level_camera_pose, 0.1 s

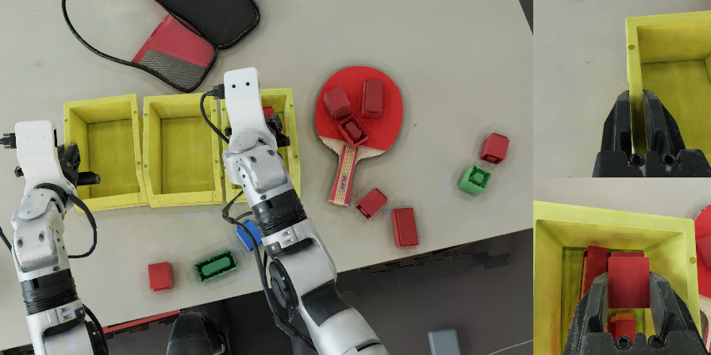R -3 774 306, 14 75 64, 97 -23 6, 31. L -314 766 257, -8 60 80, 100 0 10, 11. Camera 838, 0 96 26, 100 0 0
R499694327514575564597477506031 L422692314492560580600500510011

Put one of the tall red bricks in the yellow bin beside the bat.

R500696326515575564597476506000 L422692314492560580600500510000
